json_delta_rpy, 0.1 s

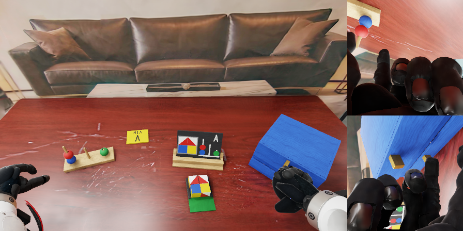R 409 -356 101, 19 -68 -71, -91 -39 13, 25, tips -53 -138 167, -25 -167 161, -30 -151 102, -14 -149 95, -3 -130 70. L 437 377 120, 64 -30 -71, 42 91 0, 39, tips -32 132 202, -14 171 193, -1 133 118, 2 131 100, 14 126 83. Camera 165 -9 616, 73 1 -68, 1 -100 0

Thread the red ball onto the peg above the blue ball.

{"right": {"grip": 0.29}, "left": {"position": {"x": -2.5, "y": 0.2, "z": 0.2}, "grip": 0.46}}
